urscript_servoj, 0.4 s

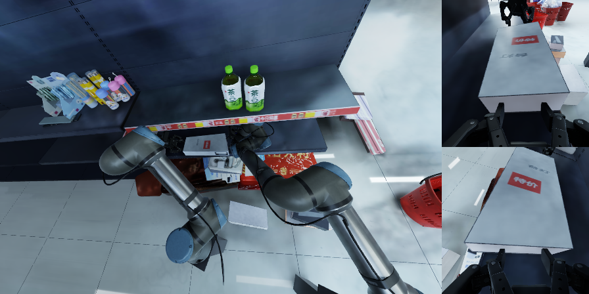R joints -43 -161 -45 -41 124 -70, 621 388 580, -19 63 -75, 85 49 20, 61. L joints -26 -142 -76 -94 54 150, 508 694 574, 29 -77 -57, -94 -34 -3, 60. Camera 121 39 1493, 42 35 -84, 38 -90 -19
servoj([-0.7506, -2.8080, -0.7941, -0.7160, 2.1644, -1.2263]) # right
rq_move(78) # right
servoj([-0.4473, -2.4796, -1.3313, -1.6436, 0.9361, 2.6126]) # left
rq_move(79) # left

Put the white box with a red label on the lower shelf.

servoj([-0.7515, -2.8279, -0.7401, -0.7546, 2.1658, -1.2294]) # right
rq_move(80) # right
servoj([-0.4591, -2.4861, -1.3054, -1.6612, 0.9301, 2.6031]) # left
rq_move(82) # left
